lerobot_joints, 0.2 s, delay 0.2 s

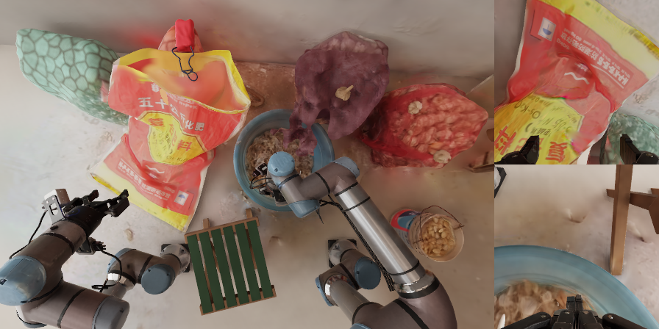R joints 119 -77 92 -85 -82 21, 336 -52 212, -37 -4 -93, -13 99 0, 3. L joints 72 -127 111 -102 -82 -15, 374 486 438, 48 -1 -88, 2 100 0, 87. Camera 420 72 1095, 5 -2 -100, -2 -100 1
{"right_j1.pos": 119.0, "right_j2.pos": -76.7, "right_j3.pos": 92.1, "right_j4.pos": -84.6, "right_j5.pos": -81.8, "right_j6.pos": 20.6, "right_grip.pos": 3, "left_j1.pos": 71.5, "left_j2.pos": -126.5, "left_j3.pos": 111.4, "left_j4.pos": -102.2, "left_j5.pos": -81.9, "left_j6.pos": -14.5, "left_grip.pos": 100}

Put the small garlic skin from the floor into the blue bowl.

{"right_j1.pos": 117.5, "right_j2.pos": -74.2, "right_j3.pos": 100.0, "right_j4.pos": -96.2, "right_j5.pos": -83.8, "right_j6.pos": 17.0, "right_grip.pos": 1, "left_j1.pos": 71.5, "left_j2.pos": -126.5, "left_j3.pos": 111.4, "left_j4.pos": -102.2, "left_j5.pos": -81.9, "left_j6.pos": -14.5, "left_grip.pos": 100}
